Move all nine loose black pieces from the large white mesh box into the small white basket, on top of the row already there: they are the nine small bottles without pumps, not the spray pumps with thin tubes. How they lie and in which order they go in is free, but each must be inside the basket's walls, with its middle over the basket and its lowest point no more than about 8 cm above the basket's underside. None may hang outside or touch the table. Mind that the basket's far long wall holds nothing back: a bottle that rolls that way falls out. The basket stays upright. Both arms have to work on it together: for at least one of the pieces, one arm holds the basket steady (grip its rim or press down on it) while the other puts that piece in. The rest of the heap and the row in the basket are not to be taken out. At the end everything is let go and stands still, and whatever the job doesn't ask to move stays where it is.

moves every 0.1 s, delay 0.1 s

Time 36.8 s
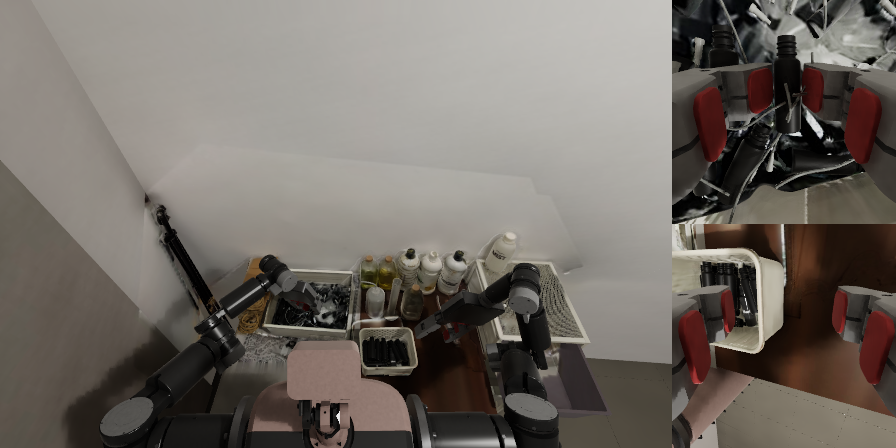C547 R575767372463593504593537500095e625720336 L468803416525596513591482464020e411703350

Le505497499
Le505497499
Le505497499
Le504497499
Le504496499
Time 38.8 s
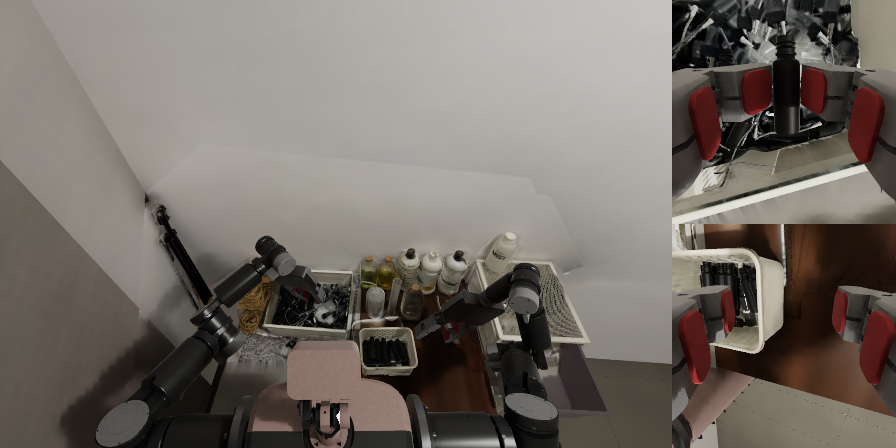C547 R575767372463593504593537500095e625720336 L470778415525596514591481463017e413690350

L502482501
L502492499
L501497500
hold
hold
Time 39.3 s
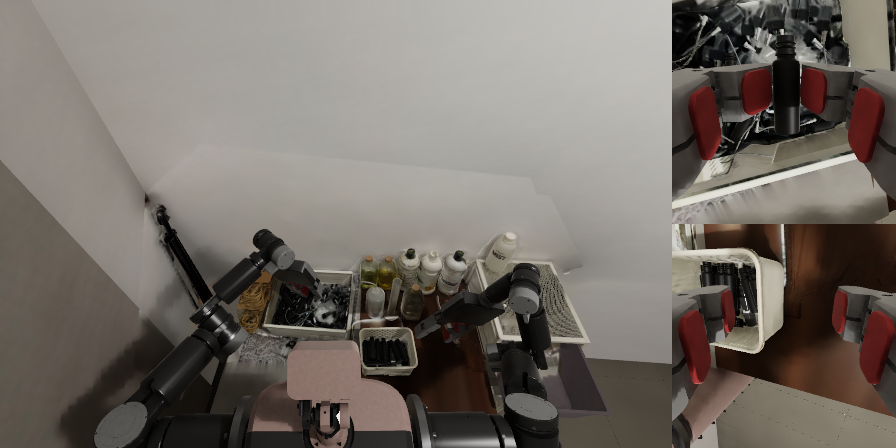C547 R575767372463593504593537500095e625720336 L470772415525596514591481464017e414686350

hold
hold
L507499492499498498500
L514498483498497497500
L525499469495495494500
L534497460494492492500
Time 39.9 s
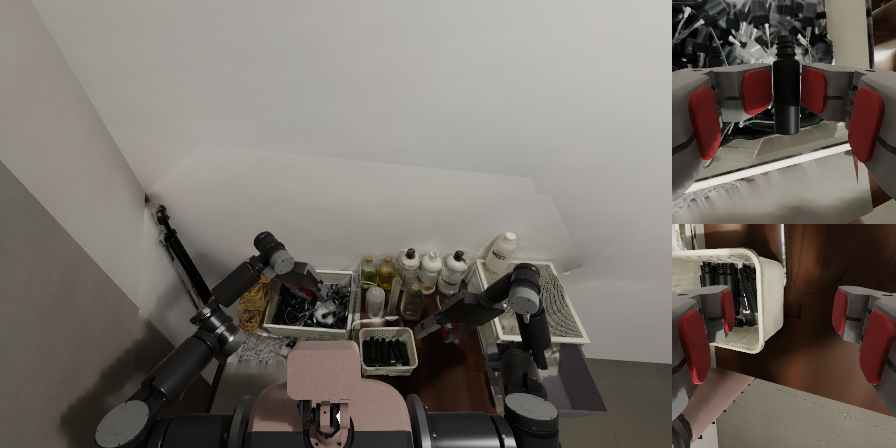C547 R575767372463593504593537500095e625720336 L476769410529595513592477468017e413692350

L540496454494492491500
L542495450493492490500
L543495448492491490500
L543496449493491490500
L548497452493491489500e506526491
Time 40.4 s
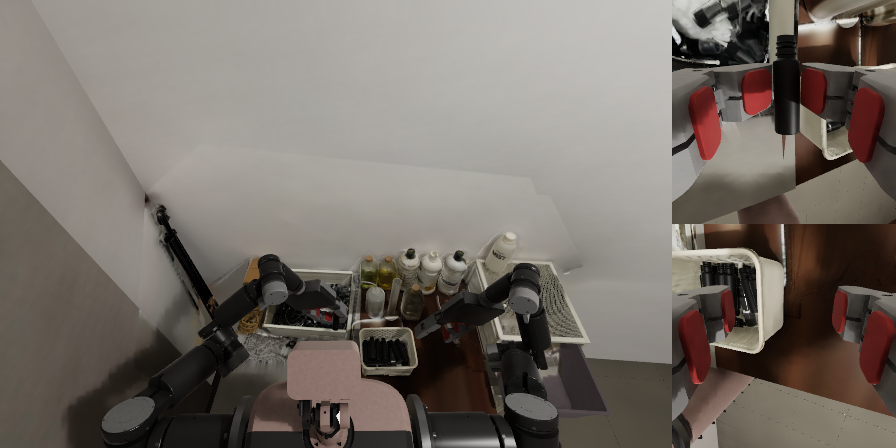C547 R575767372463593504593537500095e625720336 L497767385543590508590458489017e413709348

L550498455492491489500e508521491
L552503467496496488500
L556506478499499486500
L557509487500500486500
L558510493500500487500
